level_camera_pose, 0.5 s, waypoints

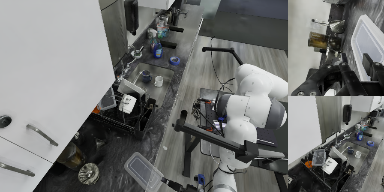R 108 855 121, -89 10 44, 18 97 16, 31. Camera 1067, 0 77 63, 100 0 0
R527714280411510544518597516031

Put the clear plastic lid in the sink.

R531722274413504549507600504030
